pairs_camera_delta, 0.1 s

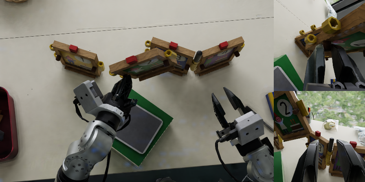R 176 9 764, -44 -87 23, 89 -45 2, 24. L -24 -23 800, 32 -76 57, 58 -32 -75, 12. Camera 946, 0 -28 -96

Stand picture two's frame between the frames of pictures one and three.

R: position x=+13 y=-6 z=+0 rotation rx=-2.2 ry=-0.4 rz=+0.7 grip=+1 | L: position x=-21 y=-5 z=+17 rotation rx=-6.2 ry=-10.5 rz=-4.3 grip=-12
